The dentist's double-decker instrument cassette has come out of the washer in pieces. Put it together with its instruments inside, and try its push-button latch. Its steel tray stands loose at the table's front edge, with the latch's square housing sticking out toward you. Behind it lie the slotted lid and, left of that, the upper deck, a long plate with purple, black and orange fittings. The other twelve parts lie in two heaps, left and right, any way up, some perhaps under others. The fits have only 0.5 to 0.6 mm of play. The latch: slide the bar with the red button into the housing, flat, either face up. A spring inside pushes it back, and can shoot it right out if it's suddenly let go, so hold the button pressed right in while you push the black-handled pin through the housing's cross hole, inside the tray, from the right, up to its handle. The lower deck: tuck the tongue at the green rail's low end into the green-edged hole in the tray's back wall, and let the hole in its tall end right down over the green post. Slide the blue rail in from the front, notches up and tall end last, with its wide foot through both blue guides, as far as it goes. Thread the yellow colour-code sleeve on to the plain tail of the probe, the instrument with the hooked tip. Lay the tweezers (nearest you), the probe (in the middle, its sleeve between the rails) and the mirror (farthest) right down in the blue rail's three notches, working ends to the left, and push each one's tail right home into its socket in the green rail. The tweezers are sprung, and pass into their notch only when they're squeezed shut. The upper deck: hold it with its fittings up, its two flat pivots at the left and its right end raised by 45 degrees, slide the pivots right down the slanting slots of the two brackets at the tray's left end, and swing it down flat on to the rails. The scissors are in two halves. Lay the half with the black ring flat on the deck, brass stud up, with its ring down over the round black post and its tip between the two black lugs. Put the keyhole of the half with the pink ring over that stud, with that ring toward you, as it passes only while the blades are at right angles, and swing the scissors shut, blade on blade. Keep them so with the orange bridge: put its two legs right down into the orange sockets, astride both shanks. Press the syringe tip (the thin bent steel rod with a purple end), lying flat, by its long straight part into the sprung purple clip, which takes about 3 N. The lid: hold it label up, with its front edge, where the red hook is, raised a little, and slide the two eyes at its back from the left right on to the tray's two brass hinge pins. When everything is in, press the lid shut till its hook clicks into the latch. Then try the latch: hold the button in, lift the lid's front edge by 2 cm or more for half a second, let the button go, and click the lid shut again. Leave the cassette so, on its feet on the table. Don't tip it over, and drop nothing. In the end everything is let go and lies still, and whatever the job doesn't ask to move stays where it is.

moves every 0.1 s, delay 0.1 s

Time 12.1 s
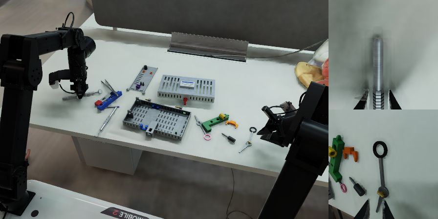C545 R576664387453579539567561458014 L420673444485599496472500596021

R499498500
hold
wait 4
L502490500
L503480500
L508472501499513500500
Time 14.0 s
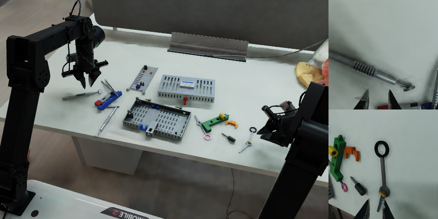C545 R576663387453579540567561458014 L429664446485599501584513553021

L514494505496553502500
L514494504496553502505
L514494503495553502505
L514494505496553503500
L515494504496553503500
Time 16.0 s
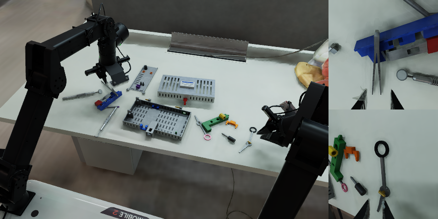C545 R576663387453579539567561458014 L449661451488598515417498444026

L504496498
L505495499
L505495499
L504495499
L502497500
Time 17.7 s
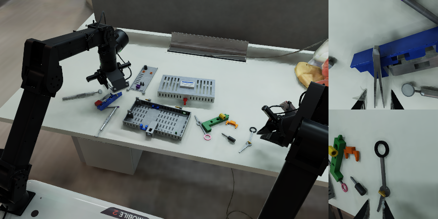C545 R576663387453579539567561458014 L449668451491598517416501446026

L499507502
L499508502
L499509502
L499507502
L499506501
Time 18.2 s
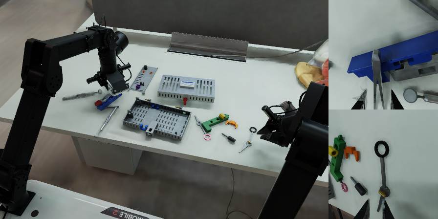C545 R576663387453579539567561458014 L449670452491598517416502446026

L500505501
L500504501
L500504501499500500474
L499504500499500500474
L499503500499500500487
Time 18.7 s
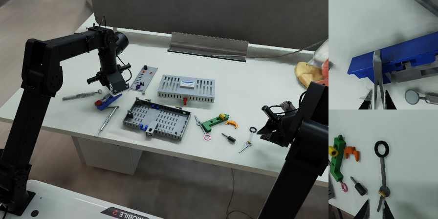C545 R576663387453579539567561458014 L449671453491598517416502446009

L499503499
L500502499
L500502499500500500496
L500502499
L500502499
L499502500
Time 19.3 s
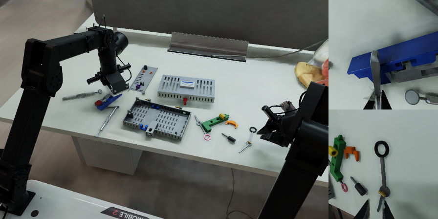C545 R576663387453579539567561458014 L449671453492598518416503446005

hold
L500502499
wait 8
L499492499
L499483499
L492474488500496501495
L485468479502492501495
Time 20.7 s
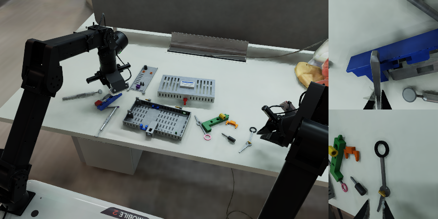C545 R576663387453579539567561458014 L449669451491598516416501446005

L473476463505481503495
L465487453508472504495
L461497449510468505495
L463498451512468505495
L474508469510479503495
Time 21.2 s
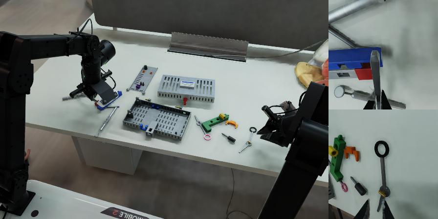C545 R576663387453579539567561458014 L434666428479597514439498421005

L486519485508489501495
L495519499506495500495
L499510505505498500495
L501502509505499500495
L501502505
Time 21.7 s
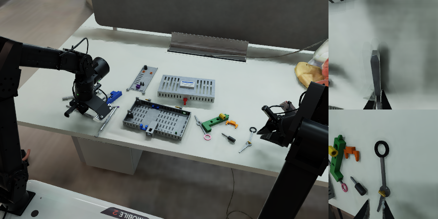C545 R576663387453579539567561458014 L428673421474595517450502413005

L501502504
L502502504
L503502503501500499518
L503501503501500499518
L502502502501499499513
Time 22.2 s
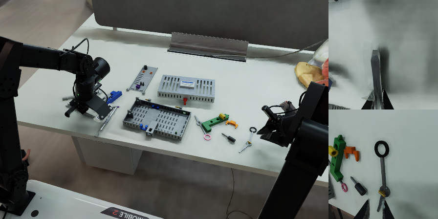C545 R576663387453579539567561458014 L428673422474595519450504414014

L499502498
L499502497
L499502497
L499502497
L499502497
L499502497
L499502497
L499502497
L499502497
L499502497
L499502497
L499502497
L499502497
L499502497
L499502497
L499502497
L499502497
L502492495
L505482493
L512473498500488494500
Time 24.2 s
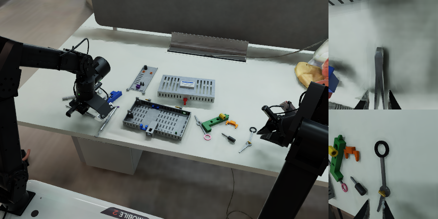C545 R576663387453579539567561458014 L429673422474595518451503413021

L519467506504477488500
L520475513505463482500
L519486514503455480500
L520492517500450479500
L521492518499449480500
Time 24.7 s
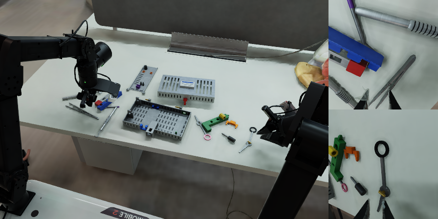C545 R576663387453579539567561458014 L437664425488599511497511401021

L521491518497449481500
L521491517495449481500
L521490518492449481500
L522490518491449482500
L514491511494467489500
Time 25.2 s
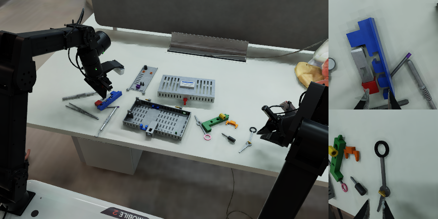C545 R576663387453579539567561458014 L447663434512599502570493429021

L506493505498485495500
L503493502501496499500
L502493503
L501493503
L501493503
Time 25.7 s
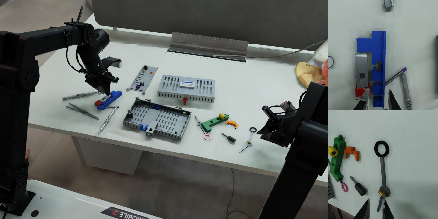C545 R576663387453579539567561458014 L449663435518598501583485446021

L501495503
L500496502
L500497501
L500498501
hold
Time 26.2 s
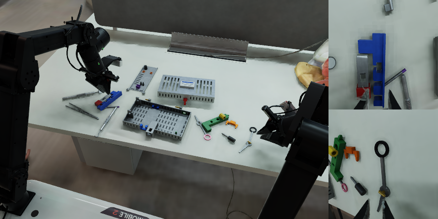C545 R576663387453579539567561458014 L449662436518598502583486446021

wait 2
L501507501
L502515501500500499500
L503519500
L503515500500500499500
L503514501
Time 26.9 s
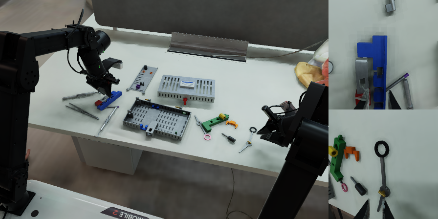C545 R576663387453579539567561458014 L449665436518598503583487445021

L503513500
L503513500
L503513499
L502511499
L502511499
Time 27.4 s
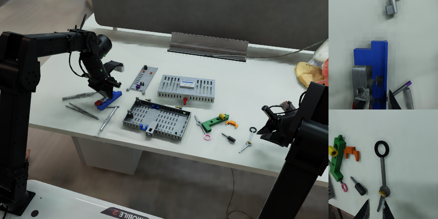C545 R576663387453579539567561458014 L450668436518598504583487445021

L502512499
L502510499
L501507499
L501505499
L501505499
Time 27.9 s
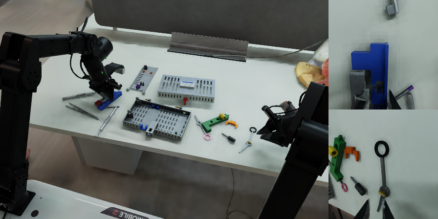C545 R576663387453579539567561458014 L450670437518598504583487445021

L501505499499500499478
L501505499499500499478
L501505498499500499484
L500504498499500500484
L500504498499501500484
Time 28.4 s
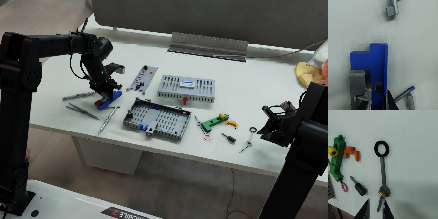C545 R576663387453579539567561458014 L451671437519598504583486445017

L500504498
L500504498
L500503498
L500503498
L500503498
L500503498
L500503499
L500503499
L500503498
L500503498
L500503499
L500503498
L500503498
R477491503500497498500 L500495499
R455482507499493497500 L500487499
R442475510499491495506 L504473495500505499490
R444476509499492495506 L508460492502509497490
R446477508499493494507 L512464490506525492490
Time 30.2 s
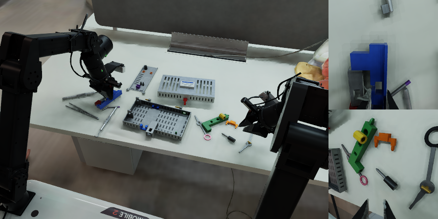C545 R558656390452580535573559466018 L451667435519598502581485443017

R446477508499493494500 L513474490510538488490
R446476509500494494506 L513484490513545486490
R447476509501494495500 L514484491515546485490
R447476509501495495500 L515482493519546484490
R446476510502495496500 L515482493520546483490
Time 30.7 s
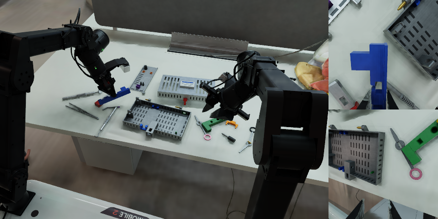C545 R530644394453583529582553478026 L458659430538592498533484407017

R446476510502495496500 L515482493522545483490
R447478510502495496500 L515482492524544482490
R447479510502495496500 L514482491526542481490
R447479511503495497500 L515481492527542480490
R447483512504496498500 L515481492529540480490
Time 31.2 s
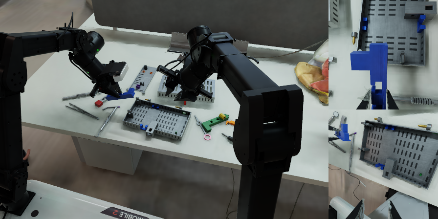C545 R502632398453584528586551491026 L464655425558581492467515407017

R448487512503496498500 L515481491530539479490
R460509514 L515482491532537479490
R473530516 L514481491533536478490
R489526514501503498500 L514481491534534477490
R498511510502503499500 L514481490535533476490
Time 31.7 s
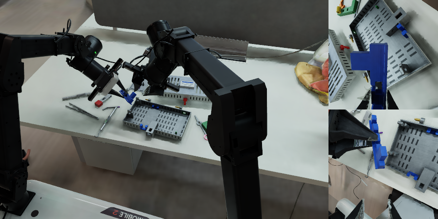C545 R482634402452584526587550498026 L470652421575565485437563455017

R500498506503502500500 L517478488534530477490
R501498504 L520476485533528478490
R501498504 L515480489522518485490
R501497504 L507486495511508492490
R501497503 L501490499504502496490
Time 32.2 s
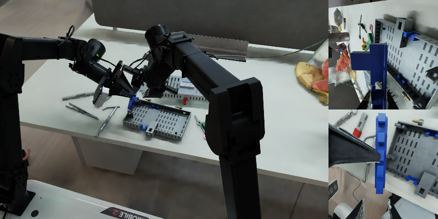C545 R482636404453584528587550497026 L476647416584550478451586510017

R501498502 L500490500502500497490
R500498501 L500490500
L501490500
L501493500
L500496500
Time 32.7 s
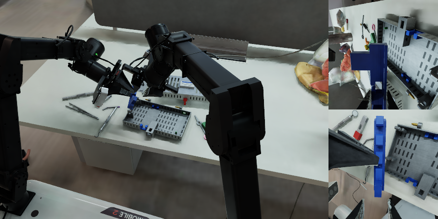C545 R482635404453584529587550497026 L477645416585549479453587512017

L500497500
L500498500
hold
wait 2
R496506503500500499500
R492510505500500498500
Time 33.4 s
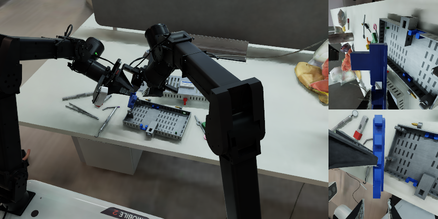C545 R482635404454584529587549497026 L477645416585548479453588512017

R491513505
R494515503
R497512504
R497512504
R496513503
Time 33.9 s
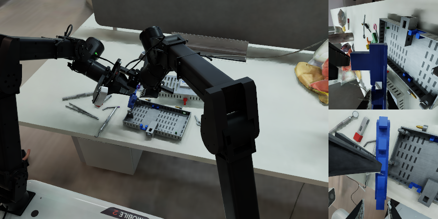C545 R479638406454584530587548498026 L477645416585548479453588512017

R496513502
R496513502
R497512502
R499509501
R500507500
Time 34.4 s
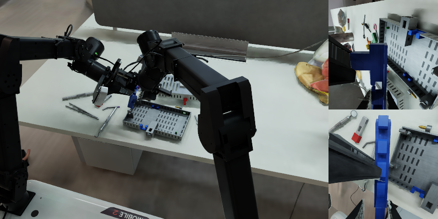C545 R477641407454584530587548498026 L477645416585548479453588512017

R500506500
R500506500
R500506500499500499474
R500505500499500499474
R500503500500500500486
R499502499500499500491
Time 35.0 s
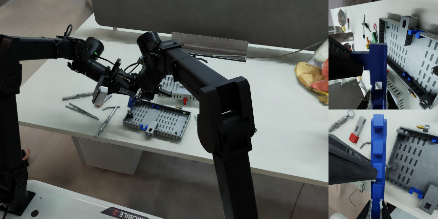C545 R478642407455584530588547497010 L476645416585548479453587512017

R499501499500499500491
R499501499499500500491
hold
hold
hold
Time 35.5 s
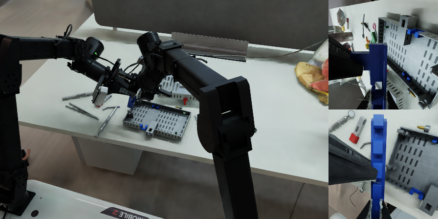C545 R477642407455584530588548497010 L476645416585549480453587512017

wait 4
L501499499499501500514
L501499499499501500512
L501499500500501499509
hold
hold
hold
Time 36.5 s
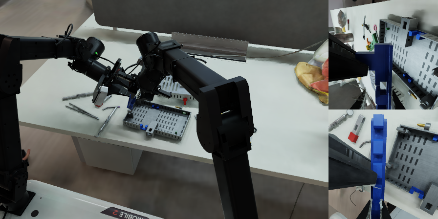C545 R477643407456585529588547497010 L477644416585548478453587512028

L491496504
L482491506
L466483506497496501500
R504501499 L454479506493493501500
R502511481495505492491 L456493493479483502500
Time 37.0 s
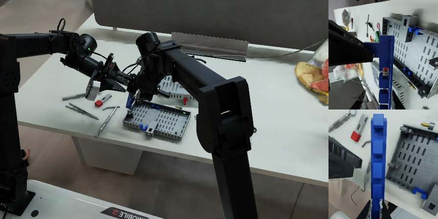C545 R476643407454584529587548497010 L469639418587546479455589510028

R499520462490510486491 L464509479466475501500
R495525448487513479491 L471517473458471500500
R495524448488516476491 L472517477456470498500
R500527451493516475491 L471517479455471496500
R502531452496515474491 L471517478453472495500
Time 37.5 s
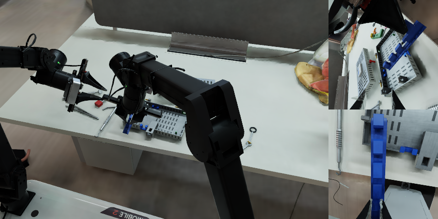C545 R474653387483597519595521479010 L454641408594533493468579447028

R503531466499511481491 L471517477452475493500
R503531480501507489491 L471517476452476492500
R506519500502505495491 L470519475451478490500
R506506513503503498491 L470519475451480488500
R504499512503501499491 L481514483467488493500
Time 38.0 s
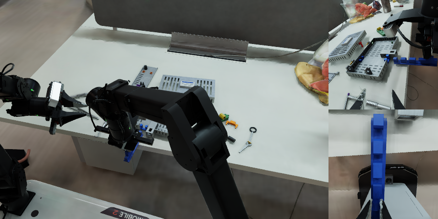C545 R474666374506599516595499468010 L440647397598517511508522403028

R503498507 L493508490484496499500
R501499503 L499505496496500502500
R501499503 L499506497498500503500
R501499503 L499506497498500503500
R501499502 L499507497498500503500
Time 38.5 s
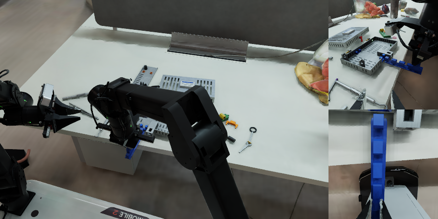C545 R475666376507598517594499467010 L437648394598513516515503401028

L499507497498500503500
L499505498498500502500
L499503499
hold
hold
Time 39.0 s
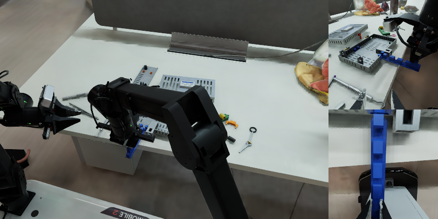C545 R475665377507598518594499467010 L437649394598516515515501401028

hold
hold
R500500500499500501491
R500500500498500501491
hold
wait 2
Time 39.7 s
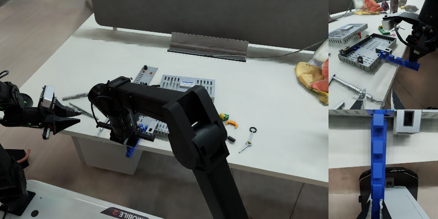C545 R475665377507598518594499467010 L437649394598516515515501401028

hold
hold
hold
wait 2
R501499503
R502499505
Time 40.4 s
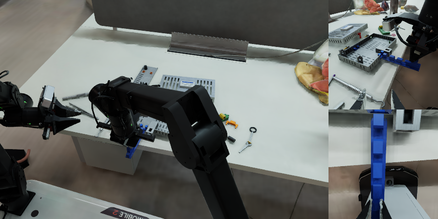C545 R475665377507598516594499467010 L437649394598516515515501401028

R502500505
R502500504
R502500505
R502500506
R503500507
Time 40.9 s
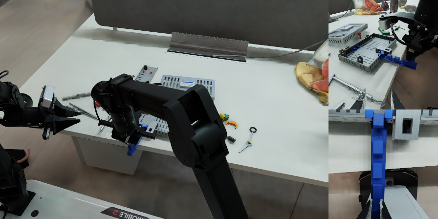C545 R476665379506598516594499467010 L437649394598516515515501401028

R503499508
R504499511
R504500513
R505500515
R506499516
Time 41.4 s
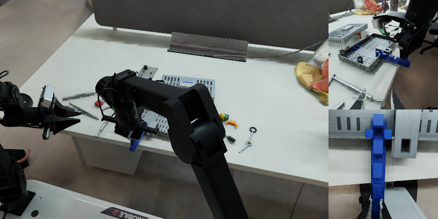C545 R478665384506598516594499467010 L437649394598516515515501401028

R506499517
R506499517
R506499517
R506499517
R507499518
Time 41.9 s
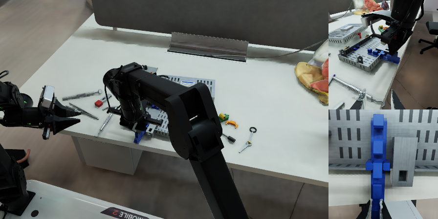C545 R481665392506599516594499467010 L437649394598516515515501401028

R506499518
R506499517
R506499516
R504499511
R503499509
